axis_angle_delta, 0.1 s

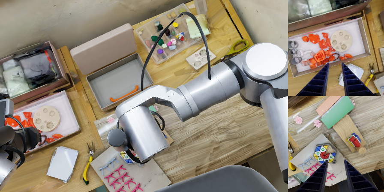R 232 4 79, 0 0 -100, -31 -95 0, 39. L 367 303 112, 34 -6 -94, -17 -99 0, 30. Camera 181 19 957, 21 -7 -97, -32 -95 0

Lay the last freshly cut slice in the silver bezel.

right position: 1.7 -2.8 0.0; rotation: 0.00 0.00 1.00 19.5; gripper: 4.5
left position: 0.0 0.0 0.0; gripper: 3.0
